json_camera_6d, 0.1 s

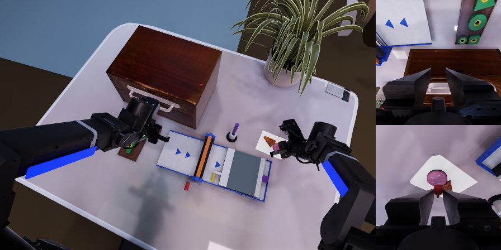R 361 81 777, -9 -1 100, -98 21 -8, 15. L -120 11 688, 22 -8 97, -91 -36 18, 27. Camera 803, -2 -39 -92
{"right": {"position": [0.361, 0.081, 0.777], "rotation": [0.204, 0.979, 0.027, -0.975, 0.206, -0.083], "gripper": 0.015}, "left": {"position": [-0.120, 0.011, 0.688], "rotation": [-0.341, 0.928, 0.152, -0.914, -0.365, 0.175], "gripper": 0.027}}

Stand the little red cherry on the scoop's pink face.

{"right": {"position": [0.362, 0.079, 0.783], "rotation": [0.206, 0.978, 0.037, -0.976, 0.208, -0.068], "gripper": 0.007}, "left": {"position": [-0.120, 0.011, 0.688], "rotation": [-0.342, 0.927, 0.153, -0.914, -0.366, 0.174], "gripper": 0.028}}
